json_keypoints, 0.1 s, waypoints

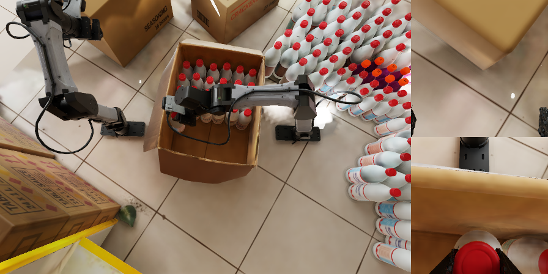R 8 133 186, 2 65 -76, 100 -2 1, 28. L 271 452 304, 45 2 -89, 2 -100 -1, 94. Camera -264 9 979, 24 1 -97, 3 -100 0
{"right": {"points": [6.0, 54.9, 276.9, -15.7, 133.7, 185.8, 32.6, 132.6, 186.2]}, "left": {"points": [216.8, 450.4, 411.0, 271.7, 395.5, 303.2, 269.5, 509.4, 304.2]}}

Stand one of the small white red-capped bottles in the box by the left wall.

{"right": {"points": [3.6, 53.1, 271.8, -11.1, 129.9, 179.1, 23.4, 129.4, 179.6]}}
